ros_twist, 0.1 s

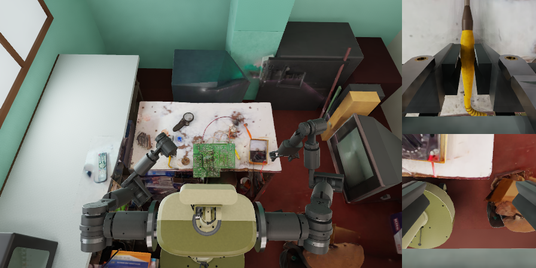R 399 -423 136, 0 0 -100, 0 -100 0, 78. L 472 204 26, 18 -2 -98, -7 -100 0, 13. Camera -141 26 1375, 49 -1 -87, 1 -100 1

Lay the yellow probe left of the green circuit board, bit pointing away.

right_twist: {linear: {x: 0.000, y: 0.000, z: 0.000}, angular: {x: 0.00, y: 0.00, z: 0.00}}
right_gripper: {position: 0.078}
left_twist: {linear: {x: 0.011, y: -0.005, z: -0.003}, angular: {x: 0.00, y: 0.00, z: 0.00}}
left_gripper: {position: 0.000}
